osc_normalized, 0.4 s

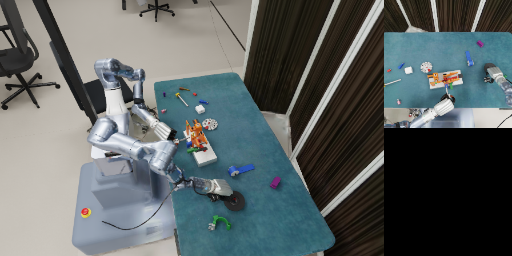R 432 -338 50, -26 30 -92, 96 17 -22, 57, tips -25 89 118, -39 136 135, -34 78 77, -48 82 64, -65 80 58. L 282 -19 119, 61 -16 -78, 17 -93 33, 30, tips -5 98 116, 12 121 147, 13 82 71, 32 78 72, 49 80 66. Camera 225 -829 1142, 12 65 -75, 98 -19 -1

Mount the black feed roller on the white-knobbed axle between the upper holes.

[-0.014, 0.010, -0.080, 0.000, 0.000, 0.000, -0.19, 0.000, 0.000, 0.000, 0.000, 0.000, 0.000, 0.000, 0.000, 0.000, 0.000, 0.000, 0.000, 0.000, 0.000, 0.000, 0.000, 0.000, 0.000, 0.000, 0.000, 0.000, 1.00, 0.000, 0.000, 0.000, 0.000, 0.000, 0.000, 0.000, 0.000, 0.000, 0.000, 0.000, 0.000, 0.000, 0.000, 0.000]
